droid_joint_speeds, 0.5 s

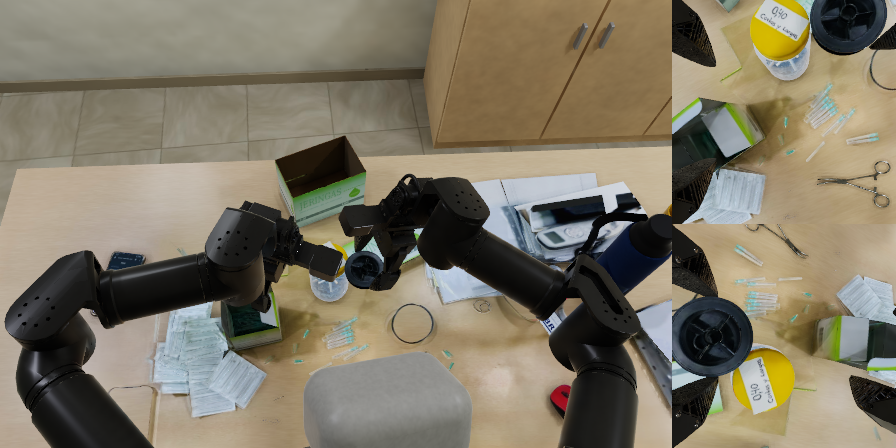R joints -72 -26 72 -90 -3 39 81, 477 -2 157, -13 36 -92, 94 34 0, 81. L joints -92 49 -95 -121 0 54 -84, 426 168 184, 0 0 -100, -94 34 0, 92. Camera 2 36 1196, 49 2 -87, 2 -100 -1

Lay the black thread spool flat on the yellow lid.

[-0.09, 0.30, 0.03, 0.33, 0.02, -0.01, 0.01, 0.25, 0.00, 0.00, 0.00, 0.00, 0.00, 0.00, 0.00, 0.00]
